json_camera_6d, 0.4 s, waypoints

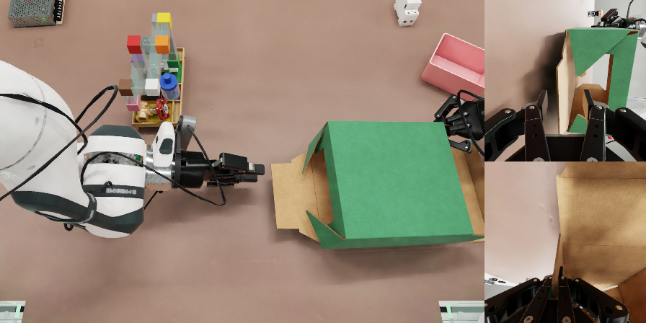R 396 -60 854, -74 24 62, 5 95 -31, 4. L 28 25 815, 96 6 28, 29 -35 -89, 44. Camera 834, 1 -40 -92
{"right": {"position": [0.396, -0.060, 0.854], "rotation": [0.666, 0.204, 0.718, 0.045, 0.949, -0.312], "gripper": 0.004}, "left": {"position": [0.028, 0.025, 0.815], "rotation": [-0.040, -0.935, 0.352, 0.286, -0.348, -0.893], "gripper": 0.044}}

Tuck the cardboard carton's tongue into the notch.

{"right": {"position": [0.396, -0.060, 0.854], "rotation": [0.666, 0.204, 0.718, 0.045, 0.949, -0.312], "gripper": 0.000}, "left": {"position": [0.065, 0.036, 0.831], "rotation": [-0.057, -0.936, 0.349, 0.234, -0.352, -0.906], "gripper": 0.044}}
